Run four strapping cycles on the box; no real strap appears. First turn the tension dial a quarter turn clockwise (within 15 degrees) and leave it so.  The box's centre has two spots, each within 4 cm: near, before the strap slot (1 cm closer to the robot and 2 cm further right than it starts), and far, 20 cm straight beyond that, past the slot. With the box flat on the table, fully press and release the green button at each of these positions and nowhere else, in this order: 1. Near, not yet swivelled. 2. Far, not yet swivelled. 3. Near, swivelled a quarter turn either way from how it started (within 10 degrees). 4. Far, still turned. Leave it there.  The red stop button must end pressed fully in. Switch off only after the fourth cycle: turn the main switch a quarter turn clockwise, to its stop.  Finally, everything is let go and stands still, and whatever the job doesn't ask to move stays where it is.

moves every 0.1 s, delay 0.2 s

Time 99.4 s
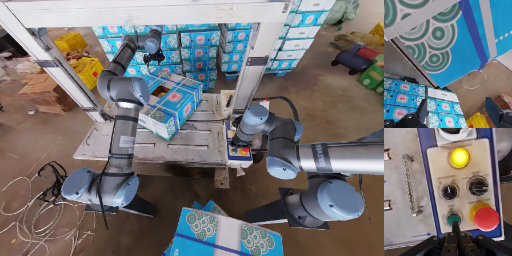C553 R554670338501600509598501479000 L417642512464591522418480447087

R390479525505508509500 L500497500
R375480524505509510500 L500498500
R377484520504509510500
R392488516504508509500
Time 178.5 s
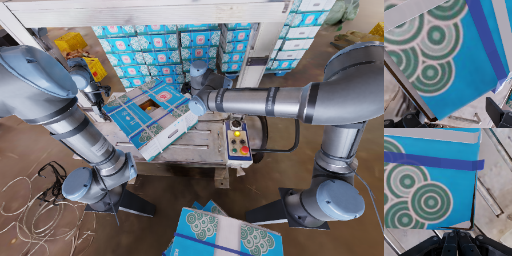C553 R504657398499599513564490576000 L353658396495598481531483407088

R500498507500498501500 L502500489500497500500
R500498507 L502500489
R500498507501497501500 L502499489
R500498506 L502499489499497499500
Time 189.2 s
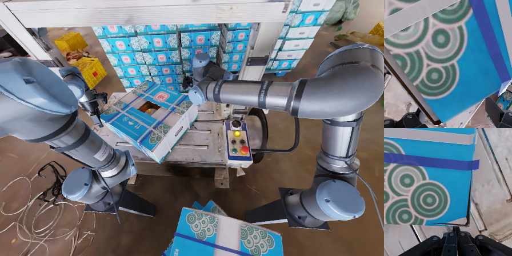C553 R505656409496599512547491588000 L358658377500598480550483415087

R497506499 L501500497
R499504501 L501500496500499500500
R499502501501500500500 L501499496
R500501502 L500499496
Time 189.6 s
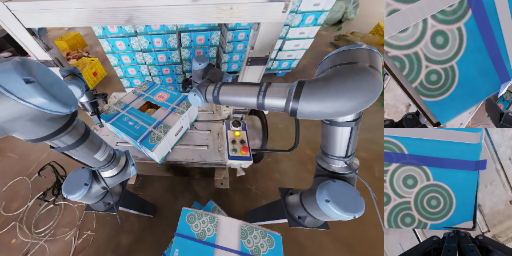C553 R504657409496599512547491588000 L358658377500598480550482415087

R500500503 L501499495
R499499503501499501500 L501499494
R499499504 L501499494
R499498504 L501499493500498500500
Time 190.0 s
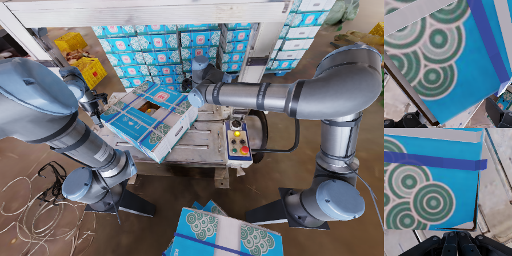C553 R504658409496599513547491588000 L358658377500598480550483415088

R499498504 L502499493
R499498504500499500500 L502499493
R500498504 L502499493
R500498505500498500500 L502499492
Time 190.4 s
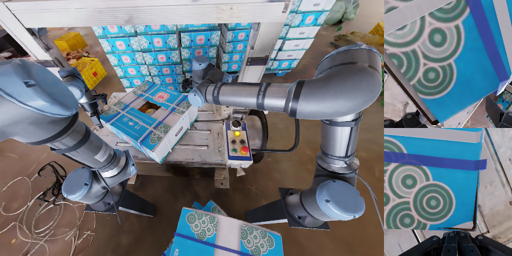C553 R504658409496599513546491588000 L358658375500598480551483416088

R500499505 L503499492500498500500
R500499505 L503499491
R499499505501498501500 L503499491
R499499505 L503499491499498500500
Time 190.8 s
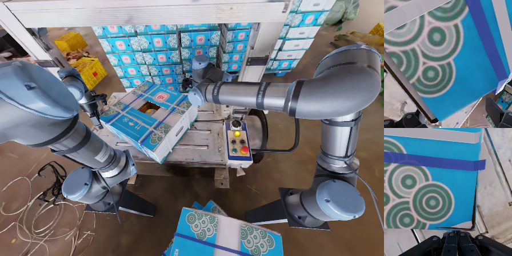C553 R504657410496599512545491589000 L358658374500598480552483416088

R499499505 L503499491499498499500
R499499505501498500500 L503499492
R499499505 L503499492499498499500
R499499505 L503499493
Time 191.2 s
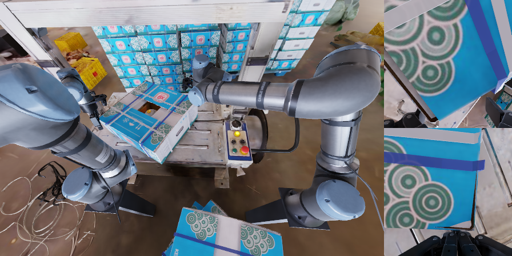C553 R504657411496599513544491589000 L359658372500598480553483417088

R499499505 L503500493500498500500
R499499504 L503500494
R499499504500499501500 L503500494
R499499504 L503500494
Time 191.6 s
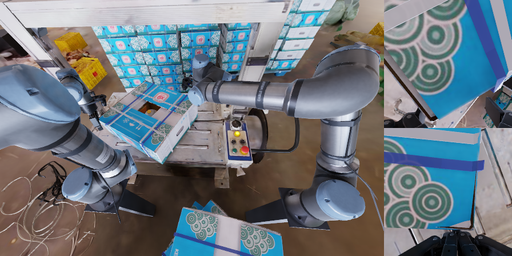C553 R504657411496599513543490590000 L359657371500598480554483418088

R499499504 L503500494500498499500
R499499504 L503500494
R499499504500499500500 L503500495
R499499504 L503500495
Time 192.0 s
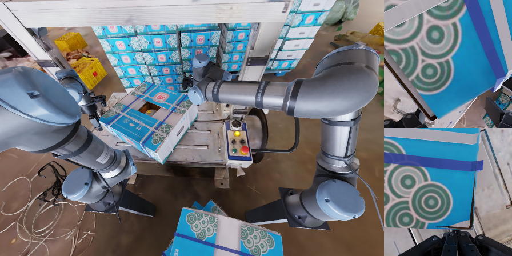C553 R504657412495599512542491590000 L359657370500598481555484418088

R499499504 L503500494
R499499504501499500500 L503500494499499500500
R499500504 L503500494
R499500504501498501500 L503500494
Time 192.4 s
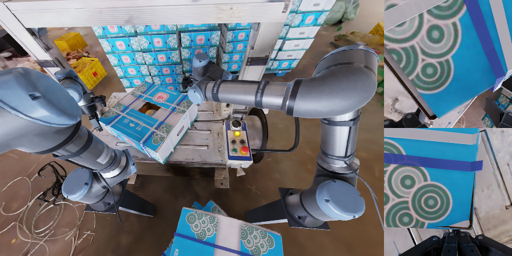C553 R504656412496599512541491591000 L360657369501598481556484418088

R499500504 L503500494499498500500
R499500504 L503500494
R499500503 L503500495
R499500502 L503500496
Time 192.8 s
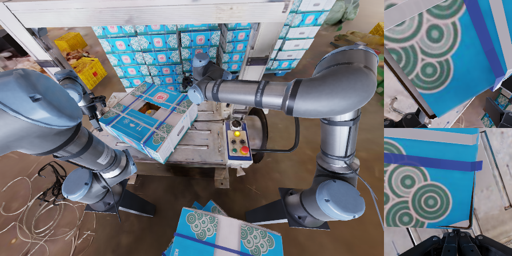C553 R504656413495599512540491591000 L360657369500598481556484419088

R499500502 L502500497
R499500502 L502500498
R499500502 L502500498
R499500502 L502500498
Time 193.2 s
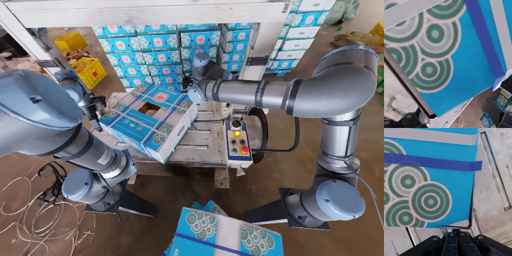C553 R505656413495599512540491591000 L360657368500598480557484420088

R499500502 L502500498
R499500502 L502500498
L502501498
R499500502 L502501498
R499500502 L502500498
L502500498
R499500502 L502500498
R500500501 L500500499
R502500500 L498500500
R503500499 L497500501499501499500
R504500498 L495500501
R505500498500501500500 L494500502
R506500497 L494499503
R505500498 L494498503
R505500498 L495498502
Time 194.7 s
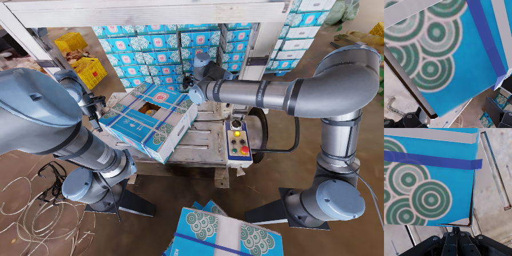C553 R505656413495599513540491591000 L360657368501598480556482419087

R504500499 L495498502
R504499499 L495498502
R504499499 L495498502
R504499499 L495498502
